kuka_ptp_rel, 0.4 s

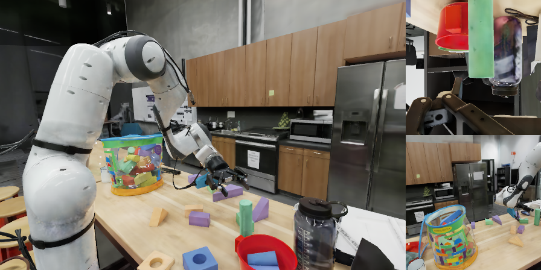R joints -16 19 13 -121 -58 88 150, 416 -243 158, -48 -79 -38, 85 -53 3, 88. Camera -178 -470 452, 85 51 -15, 51 -86 -3

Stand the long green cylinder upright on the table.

PTP_REL {A1 0.54, A2 -0.30, A3 0.04, A4 0.45, A5 0.10, A6 -0.84, A7 -0.66}
GRIP(88.2)
